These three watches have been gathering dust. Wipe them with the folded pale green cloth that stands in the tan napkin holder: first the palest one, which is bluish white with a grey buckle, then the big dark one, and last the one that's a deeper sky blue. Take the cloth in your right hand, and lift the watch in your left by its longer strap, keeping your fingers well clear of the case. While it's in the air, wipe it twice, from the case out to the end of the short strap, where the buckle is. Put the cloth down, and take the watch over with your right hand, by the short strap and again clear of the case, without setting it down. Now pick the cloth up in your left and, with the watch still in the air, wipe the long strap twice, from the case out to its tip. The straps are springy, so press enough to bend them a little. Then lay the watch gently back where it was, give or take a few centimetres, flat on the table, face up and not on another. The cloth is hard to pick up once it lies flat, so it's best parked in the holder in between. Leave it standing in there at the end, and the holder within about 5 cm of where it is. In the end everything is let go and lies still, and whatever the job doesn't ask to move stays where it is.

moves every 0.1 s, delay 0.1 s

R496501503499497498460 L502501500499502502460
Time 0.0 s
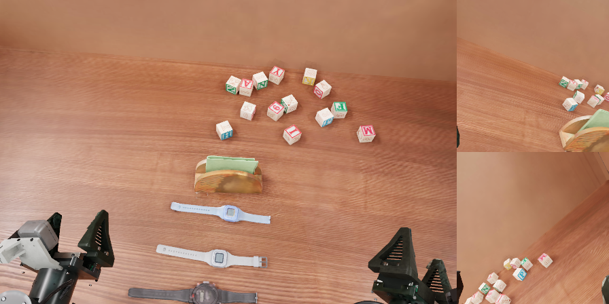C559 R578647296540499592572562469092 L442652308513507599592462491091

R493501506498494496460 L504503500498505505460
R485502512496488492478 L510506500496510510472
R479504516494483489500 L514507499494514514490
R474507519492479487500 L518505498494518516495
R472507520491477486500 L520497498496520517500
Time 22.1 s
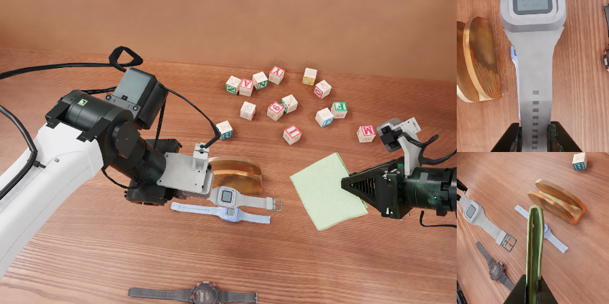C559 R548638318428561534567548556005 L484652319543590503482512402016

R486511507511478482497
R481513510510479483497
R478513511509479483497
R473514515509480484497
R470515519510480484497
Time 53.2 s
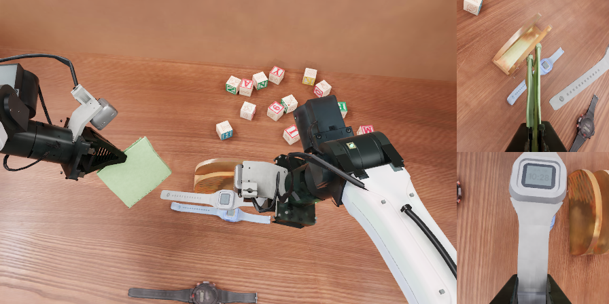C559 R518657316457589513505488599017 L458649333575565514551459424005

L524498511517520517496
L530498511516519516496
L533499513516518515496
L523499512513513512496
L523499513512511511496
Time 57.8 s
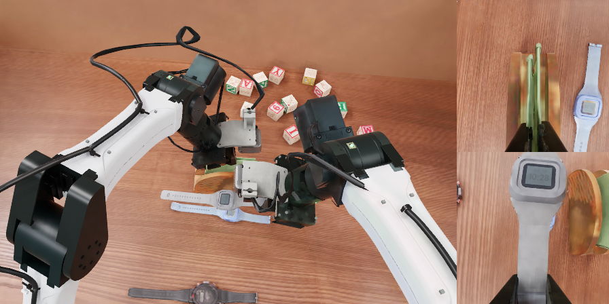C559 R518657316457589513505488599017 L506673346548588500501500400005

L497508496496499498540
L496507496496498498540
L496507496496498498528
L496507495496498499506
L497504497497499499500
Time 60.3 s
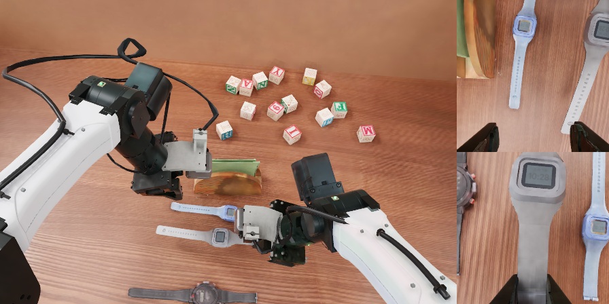C559 R516683304446584507504495600017 L478660323534594495501495400044

R499535479492499498490 L466486473505504509500
R499528490494500491490 L476490484505504507500
R498520501497500484490 L486492494505503505500
R500518507498501478490 L492495498504503504500
R503517511499502475490 L493495498503503504500
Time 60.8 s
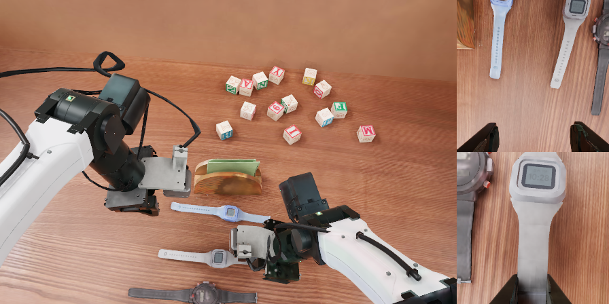C559 R515692300453588500502501600017 L472658317529596496500496400044

R506518510499502475490 L494494498503502503500
R508520507499503476490 L494494499504502503500
R507513507501503483490 L495494499503502502500
R506507507502503489490 L497495499502502502500
R504501507502502493490 L499498499
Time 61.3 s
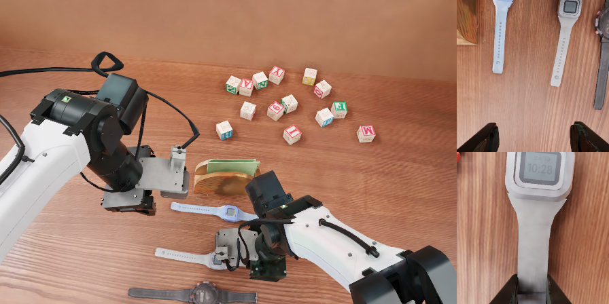C559 R516699301477597498502502600017 L470657317526597498498498400044

R502500506501501496490
R500500506501500497525
R500501505501500497525 L501499501
R500501503500500498519 L501499501
L501499501
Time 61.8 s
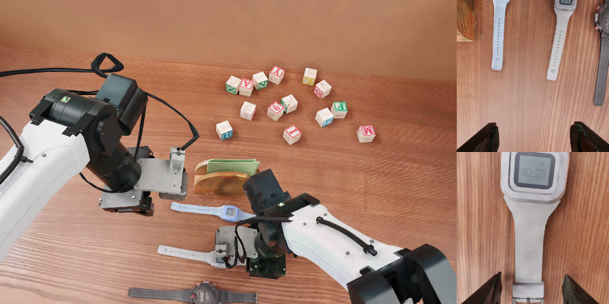C559 R517699302481598500503501600040 L470657317525597498498499400044

hold
L501499501
hold
R501491498
R502482496
R501475499
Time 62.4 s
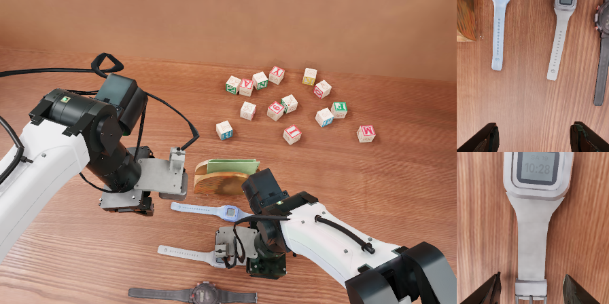C559 R518698300483598496503505600040 L470657317525597498498499400044

R499471504504500502500
R497471508505501502500
R498475506505500502500
R498479505504500502500
R498481504504500502500
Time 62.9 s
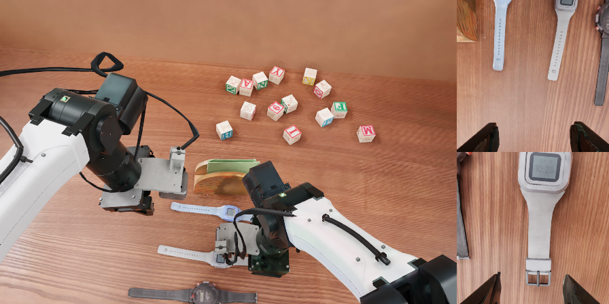C559 R518691300483598496504505600040 L470657317525597499498499400044

R498481504504500502500
R498481504504500502500
R498481504504500502500
R498484504504500502500
R498487503504500502500
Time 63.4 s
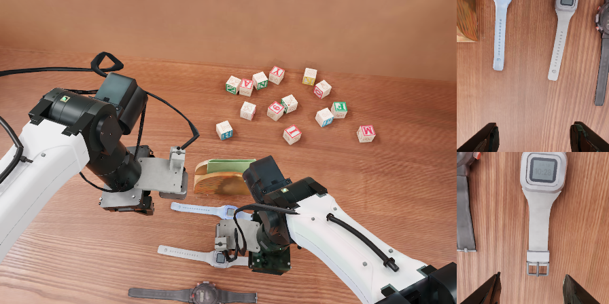C559 R518688301483598496504505600040 L470657317525597499498499400044

R499489503504500502500
R499489503504500502500
R499489503504500502500
R499490502504500502500
R499492502503500501500
R500497501
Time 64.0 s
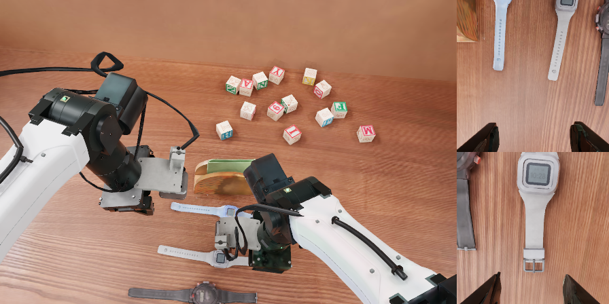C559 R517685302482598499504502600040 L470657317525597499498499400044

hold
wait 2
R498495509500500502508 L500505494
R496489518499499504508 L500510488500500502500
R494484530499499507500 L499519478499500505500
R493486536498498509500 L498524471500500507500
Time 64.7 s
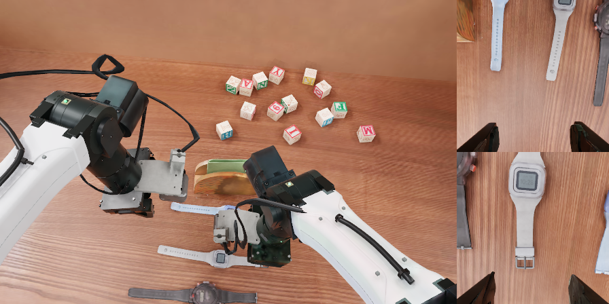C559 R516681305480598501504500600048 L470658315525597498497499400044

R493489536496497510500 L495526469500499509500
R492488536497496511500 L493527469501498510500
R491488537497496512500 L492529470501498510500
R491488537497496512500 L491529470501498510500
R491489537498496513500 L490529471501497511500
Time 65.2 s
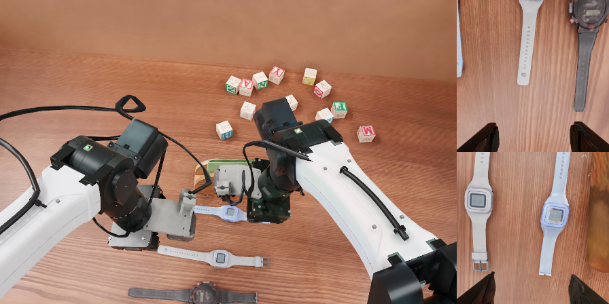C559 R514672321470595501503500600048 L471668303517598497494498400044

R491490538498496513500 L491529471501497511500
R491492535498496513500 L491528473501497510500
R493498526498497510500 L490521481501497508500
R494501521497497509500 L490518484502497507500
R495501518497497508500 L491516486502497507500
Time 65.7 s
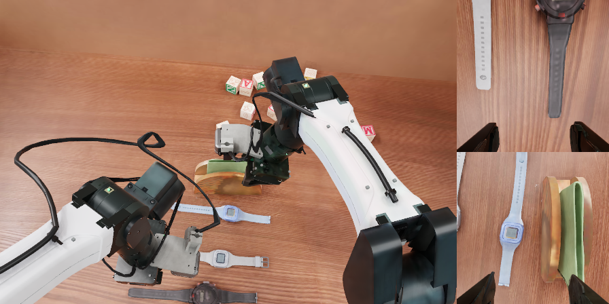C559 R511665335459591501501500600048 L471677293508600496493497400044

R496502520498498508500 L492516485502497507500
R498504517498498507500 L492515487502497506500
R498506514497498507500 L491513489502497505500
R499507512497498506500 L491511491502497505500
R499508511497499506500 L492510493502498505500
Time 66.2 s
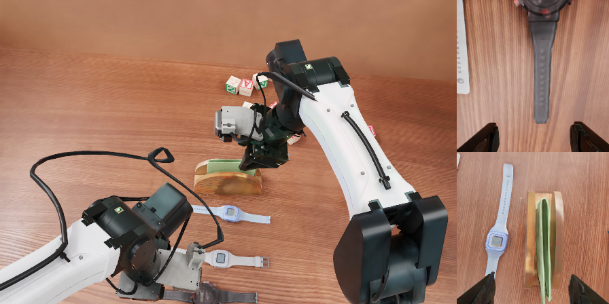C559 R509661342453588500499499600048 L471681288503600497493497400044

R499508510497499505500 L492510493502498505500
R499508510497499505500 L492510493502498504500
R499509510497499505500 L491511492501498504500
R501511507497499504500 L492509494502498504500
R501512504496499503500 L492507496502498503500
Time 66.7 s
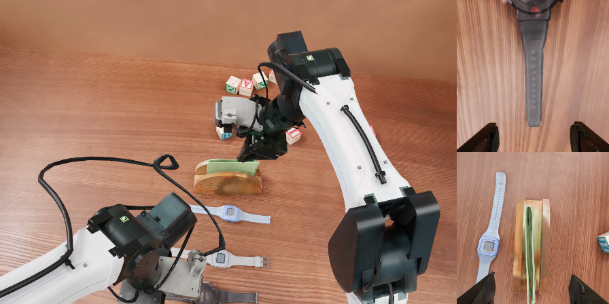C559 R508660345450587501499498600048 L471683286501600497493497400044

R502512503496499503500 L492505498502498503500
R501512503497499503500 L492505498502499503500
R502513503497499503500 L492505498502499503500
R502513502496499502500 L492505498502499503500
R502512502497500502500 L493504499
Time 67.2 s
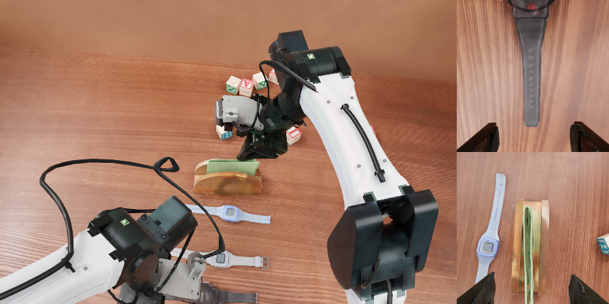C559 R508661346449586500498499600048 L470684286500600498494498400044

R500507501 L496502500
L498501500
hold
hold
R501501498
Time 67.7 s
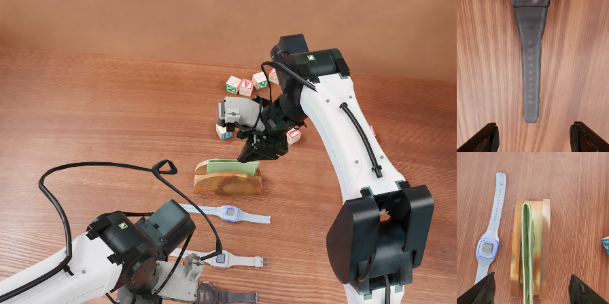C559 R508663346448585497498502600048 L469684285498600499494499400044

R501500499
hold
R501498500
R501498500
R500498500
R500497500
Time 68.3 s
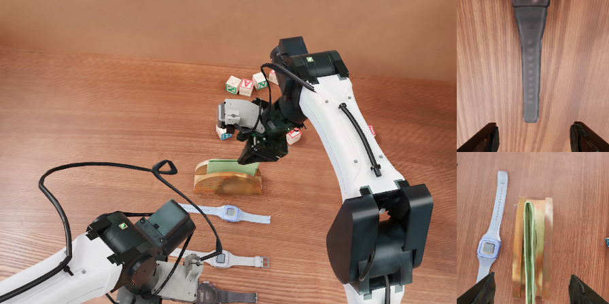C559 R509664346448585497498503600048 L469684285498600499494499400043

R500497500
R503508496499502499500 L499510498498500501500
R505520491497504499500 L497519496
R505516490497503499500 L496517495497500502500
R500509495498503499500 L495522494496500503500
R494502501 L498524496496500503500
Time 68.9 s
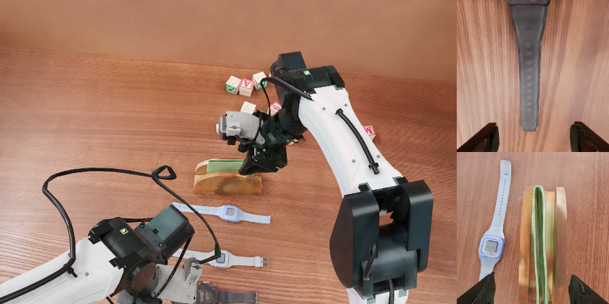C559 R509671343449586495499506600048 L468688285499600500494500400043

R492502502 L497526495496500503500
R492503500 L496522494496500503500
R492502498 L497516495497500502500
R491502498500500499500 L499513498
R491501499 L501512500498500501500
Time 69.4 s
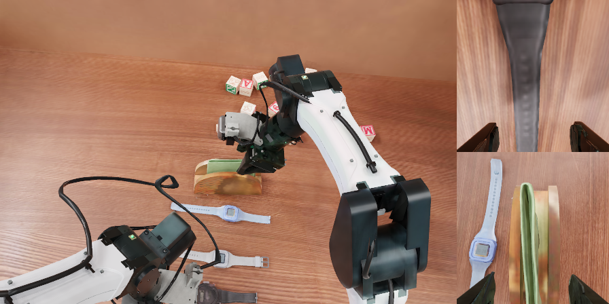C559 R509673345448585497501504600048 L468696285498600499494498400043

R491501500501500499500 L502512500
R491502501 L501512500499500500500
R492503500501500499500 L501512500
R492504499 L500511499
R493504498 L499509498
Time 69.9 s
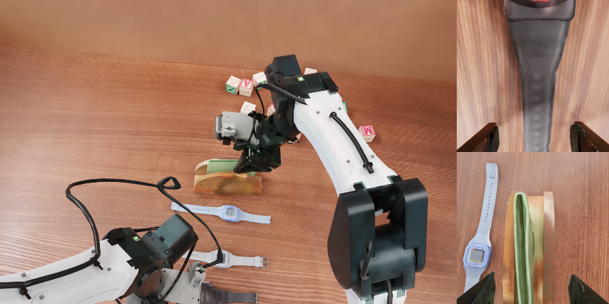C559 R507674346447585499501502600048 L470699286500600501494501400043

R494502498 L498506497
R495502498 L498505497
R495502498 L498505497
R495502498 L498505497
R495502498 L498505497
R496502498 L498505497
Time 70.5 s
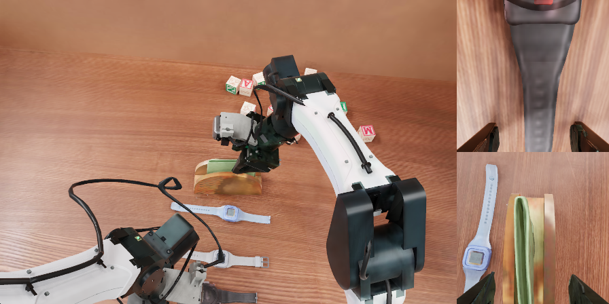C559 R506674346448585499501502600048 L470700287500600500494500400043

R499502499 L498505497
L498505497
L498505497
L498505497
L498505497
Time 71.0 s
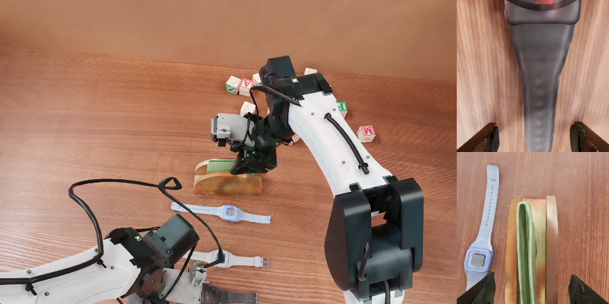C559 R505674345449586499501502600048 L470700287500600500494500400043

L498505497
R500501500500500500460 L498505497498500501460
R500501500500500500460 L498505497498500501460
R500501500500500500475 L497505497498500502481
R500501500500500500494 L497505496498500502485
L497505496498500502485
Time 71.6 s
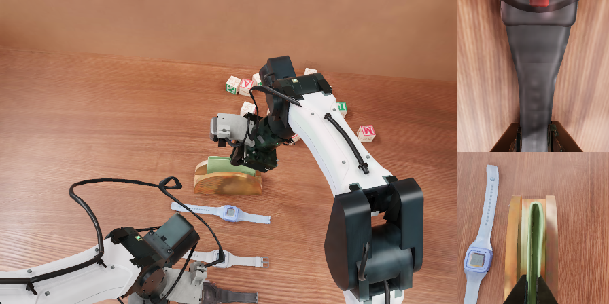C559 R505674345449586499501502600005 L470700287500600501494501400017

L496505496498500502485
L496505496
R499492501502500501497 L497502496498500501490
R499482501503500501497 L497499496498500500490
R499470501505500501497 L497490496498500497490
R498457501507500501497 L498482496498500495490
R498445501509500501497 L500473498498500491490
R497437501512500502497 L503468501499501488490
R497438498513500502497 L507465503500502487490
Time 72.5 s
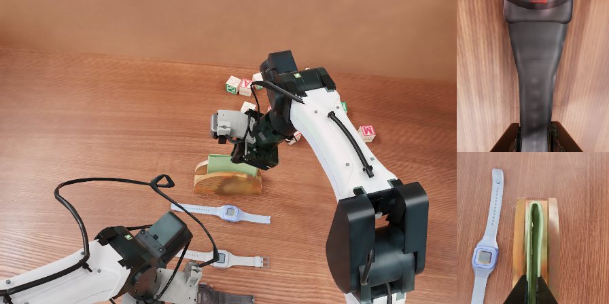C559 R506668344449586500501501600005 L468695285503600498496498400017

R498443494513500501497 L510463505501502486490
R501444489511502502497 L512460508502502485490
R504443484508505504497 L512459509503502485490
R508440477503511508497 L512458511504503485490
R509438473499516512497 L512458512505503486490
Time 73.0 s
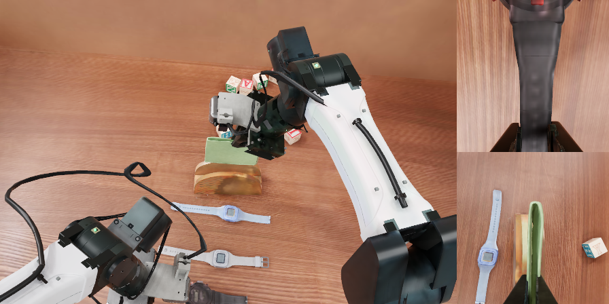C559 R506649342447584512504488599005 L468684285514599497496497400017

R509442473497517514497 L511460512505503487490
R510446474496517515497 L511462512506503488490
R510451475495516514497 L510464513506502489490
R506467482495511511497 L509472510505502491490
R507462479495513513497 L508467513506502492490
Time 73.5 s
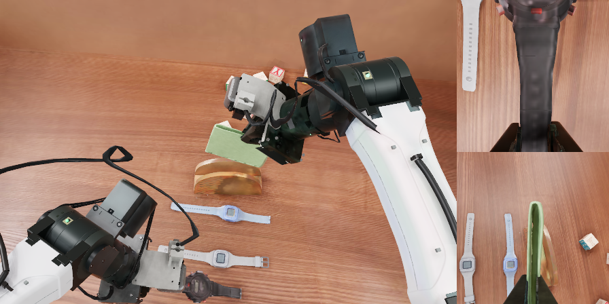C559 R509630332440577522524491597005 L469674287524597500495501400017

R509455473494516515497 L508461516508502492490
R510447468494519518497 L509452522512502491490
R509444465494520521497 L508450524513502490490
R506456466492519522497 L507449524513503491490
R504467470490518523497 L507450524513503492490
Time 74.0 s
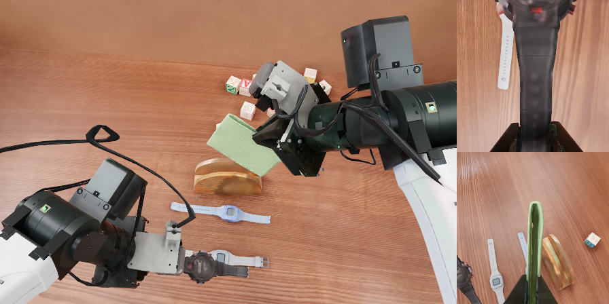C559 R512612321432565534546503589005 L471661294529595510496512401017

R502481472488517523497 L507450524514503492490
R501488473488516524497 L506451523514503493490
R500492479489511518497 L504464515510502495490
R500496481489510517497 L504466514509502495490
R499500485491509516497 L502468514508502496490
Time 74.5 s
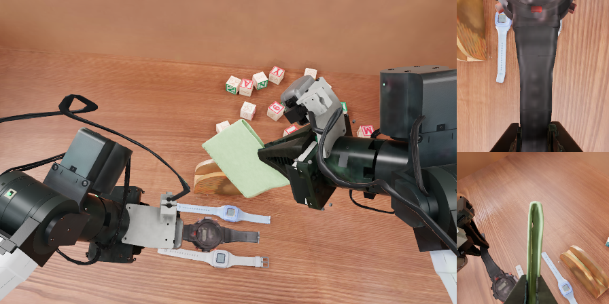C559 R512608313425551542558523578005 L472648301535591522495525403017

R499503483491509515497 L502465516509502495490
R500498486493506512497 L502474512506502496490
R499497488494505510497 L502477509505502497490
R498498491495504509497 L503478508505502497490
R499500491495504509497 L503477509506502496490
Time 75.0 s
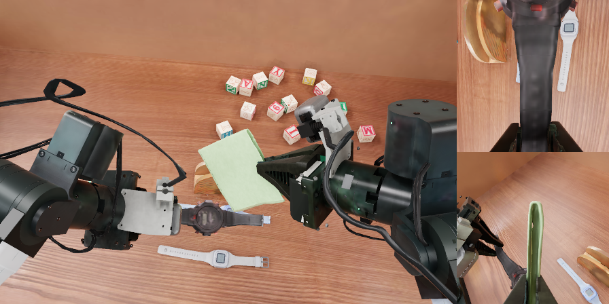C559 R512610309422544545561536570005 L472641305537589527495531405017

R499498491496503508497 L502478508505501496490
R499498490497502507497 L502479508505501496490
R498497491497502507497 L503479507505501496490
R498497491497502506497 L503479507505502497490
R498497492498502506497 L502480507504502497490
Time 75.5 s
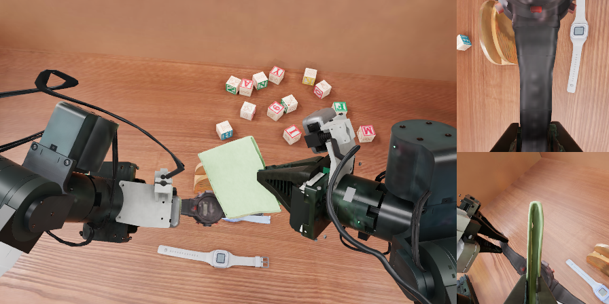C559 R512611307422540548562544565005 L473637307538587531496535407017

R498497494499501504497 L502483506504502497490
R498497495499500503497 L501486503503501497490
R498496496 L502487502503501497490
R498496497 L502487502503501497490
R498495497 L502487502503501497490
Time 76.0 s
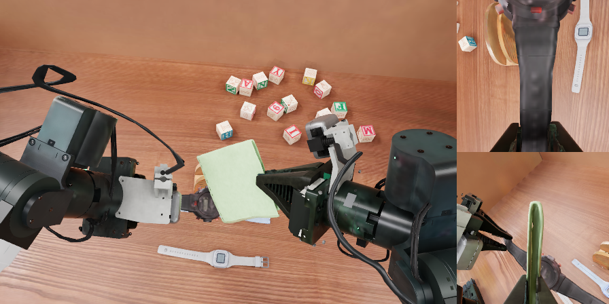C559 R512612306421538548562548563005 L473636308538587532495536407017

R499495497 L502487502503501497490
R499496497 L502488502502501497490
R499496498 L501492501
R499497499 L501496500
L500499499
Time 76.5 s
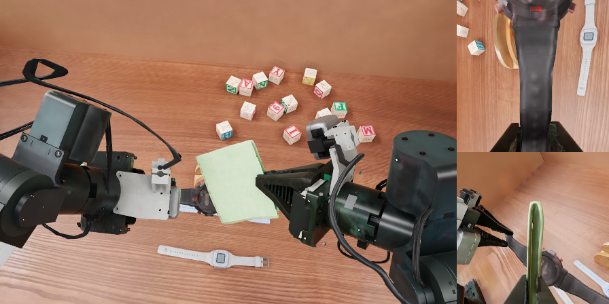C559 R512611305421537548561548564005 L473633309541585534496539408017

hold
hold
hold
hold
hold
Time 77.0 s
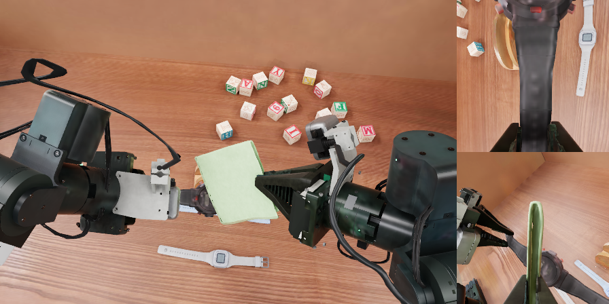C559 R512611305420537548560548564005 L473633309541585533495539408017

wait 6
R497506503
R495514506
R495530509
R497547512495502499497
R507546511494502498497
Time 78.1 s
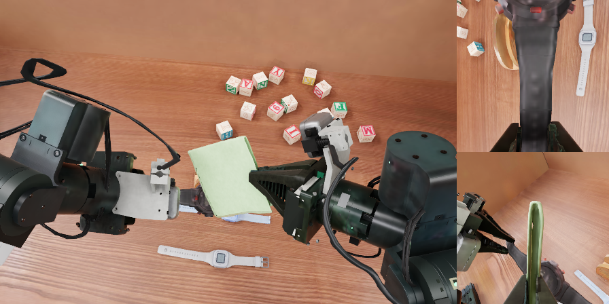C559 R509613307419532548558545568005 L473633309541585533495539408017

R518540510493502498497
R523535510495502498497
R523535509497501498497
R520536508
R521536508
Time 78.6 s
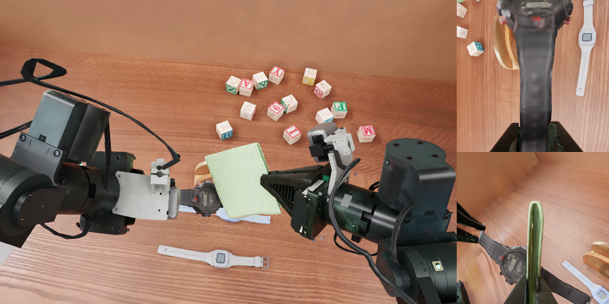C559 R516624312421535550561547564005 L473633309541585533495538408017

R522534507
R523533506
R524531505
R525531504
R528526501
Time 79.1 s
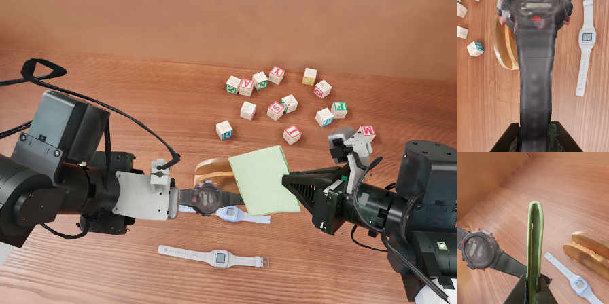C559 R526632316421536550562547563005 L473633309541585533495538408017

R531522498499497500497
R533498489500497500497
R533471483504496500497
R515445482511496499497
R496438483515495498497
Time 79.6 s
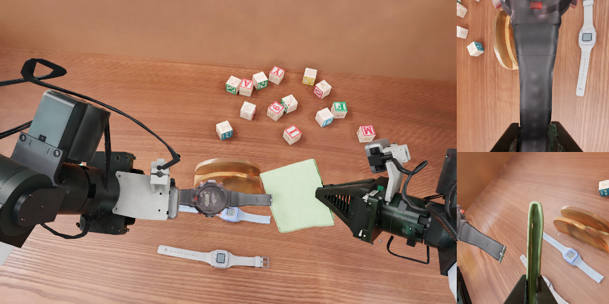C559 R538633312421540547562555556005 L473633309541585533495538408017

R477454483510496498497
R467465485506498499497
R462477488
R477491494494503502497
R479499496491506502497
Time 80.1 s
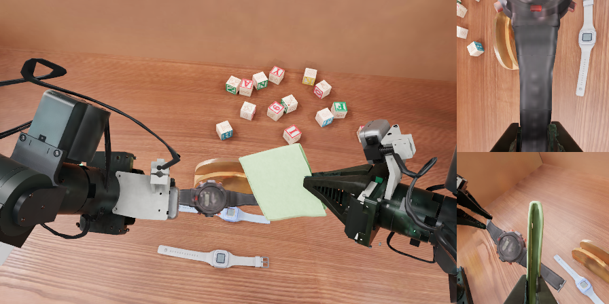C559 R525613306418533546557543570005 L473633309541585533495538408017

R474501499492506501497
R466499496493506500497
R480505497491507500497
R485519506490508499497
R483528513493508499497
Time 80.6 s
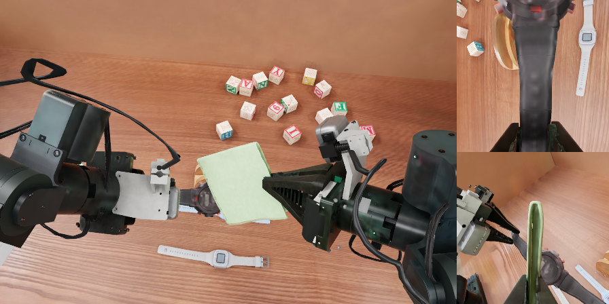C559 R513609304417533546556544570005 L473633309541585533495538408017

R489539515493506499497
R502548517491507498497
R516545516492507498497
R523539513494505498497
R526536512495503498497
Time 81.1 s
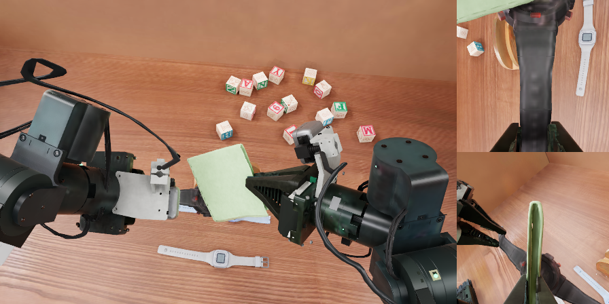C559 R510618308419534548558546567005 L473633309541585533495538408017

R522535511497500498497
R521536509
R522535507
R523533506
R523531506
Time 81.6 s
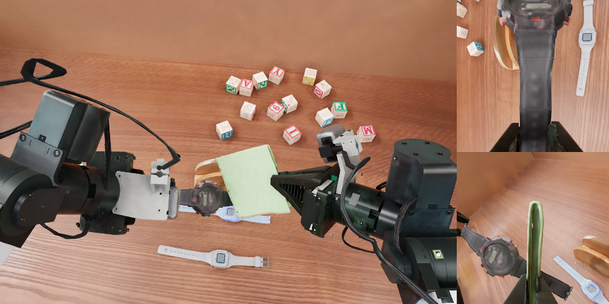C559 R520628314421536549561548563005 L473633309541585533495538408017

R524531505
R525531504
R530522498
R532513493
R524502495503497500497
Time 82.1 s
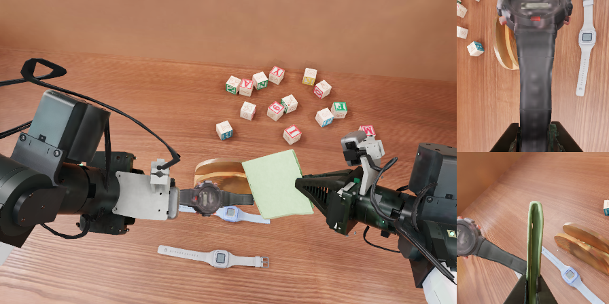C559 R531637316421538548561551560005 L473633309541585533495538408017

R522474496508497499497
R523456491506497500497
R519462495508497499497
R511479501511497498497
R504496501506497499497
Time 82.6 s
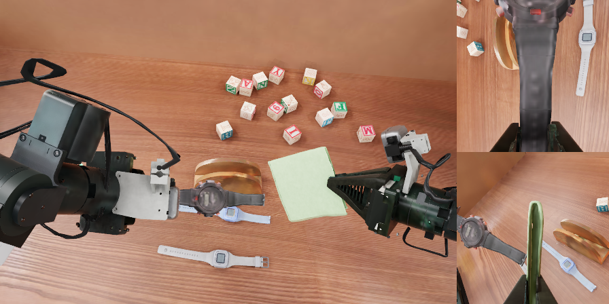C559 R540627313421538548561550561005 L473633309541585533495538408017

R503501500
R503501500
R503500500
R502500500
hold
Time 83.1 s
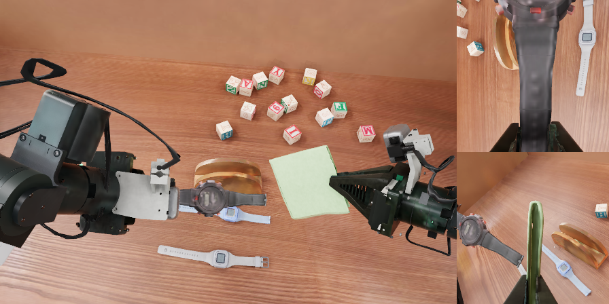C559 R540627313420537548560548564005 L473633309541585533495538408017

hold
hold
hold
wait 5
R497502503501498497497
R493505506502496494497
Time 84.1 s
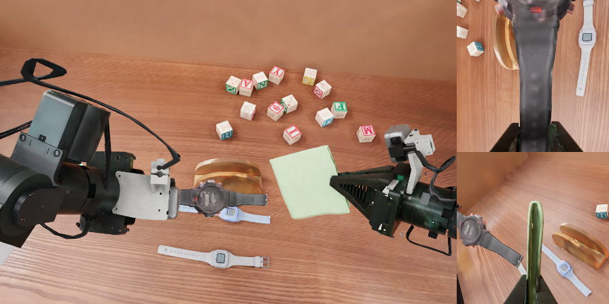C559 R540627313420536547560548564005 L473633309541585533495538408017

R487510511504491489497
R481516514505487484497
R479519517506485480497
R479521517508485478497
R480521518509484477497
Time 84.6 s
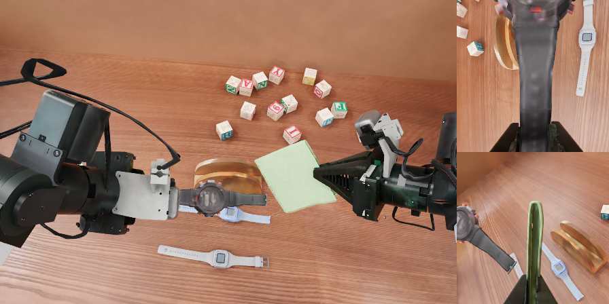C559 R534630318419545538555538574005 L473633309541585533495538408017

R480522518509484476497
R479523519509484476497
R478523519510484477497
R477524520510484477497
R476525521509483478497
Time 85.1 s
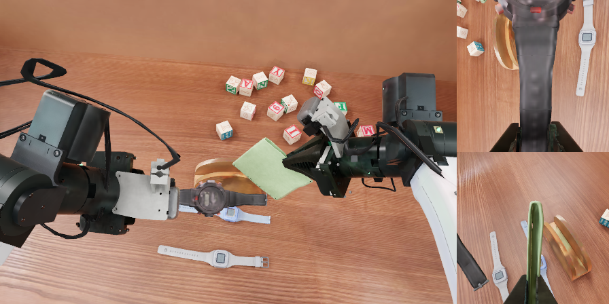C559 R523637327426562525542514590005 L473633309541585533495538408017

R474526522509483478497
R473526523509482479497
R474525522509483480497
R477522520509485482497
R481519517508487484497
